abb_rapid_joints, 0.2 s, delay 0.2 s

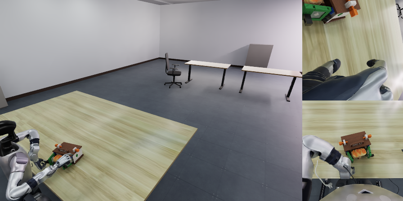R joints 39 -47 -20 -41 -34 8 -16, 243 -251 215, 73 29 -62, 68 -20 70, 42, tips -2 69 136, 0 124 134, -12 81 87, -26 81 86, -39 85 77. L joints -80 25 -115 -26 80 -47 -40, 188 73 45, 86 18 -47, -46 -11 -88, 0, tips 6 88 128, 3 104 129, 12 82 88, 27 82 88, 40 85 79. Camera -206 -1270 1109, 76 50 -41, 55 -84 0
T_ROB_R: MoveAbsJ [39.2,-47.1,-19.6,-40.5,-33.6,7.7,-16.0], vmax, fine, tool0;
T_ROB_R: g_MoveTo 41.6;
T_ROB_R: Set_thumb [-2.1,68.8,136.1];
T_ROB_R: Set_index [0.0,124.2,133.7];
T_ROB_R: Set_middle [-11.5,80.7,86.5];
T_ROB_R: Set_ring [-26.4,81.3,85.7];
T_ROB_R: Set_little [-39.3,84.9,76.8];
T_ROB_L: MoveAbsJ [-79.7,25.3,-115.3,-25.8,80.1,-46.7,-39.8], vmax, fine, tool0;
T_ROB_L: g_MoveTo 0.0;
T_ROB_L: Set_thumb [5.5,88.2,127.9];
T_ROB_L: Set_index [3.2,103.6,128.7];
T_ROB_L: Set_middle [11.7,81.7,88.1];
T_ROB_L: Set_ring [26.8,82.0,88.0];
T_ROB_L: Set_little [40.1,85.5,79.3];

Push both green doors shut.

T_ROB_R: g_MoveTo 44.4;
T_ROB_R: Set_thumb [-2.2,69.0,136.1];
T_ROB_L: MoveAbsJ [-80.2,14.7,-108.0,-9.9,62.1,-45.4,-46.1], vmax, fine, tool0;
T_ROB_L: Set_thumb [5.5,88.1,128.0];
T_ROB_L: Set_index [3.2,103.4,128.6];
T_ROB_L: Set_middle [11.7,81.7,87.9];
T_ROB_L: Set_ring [26.8,82.0,88.1];
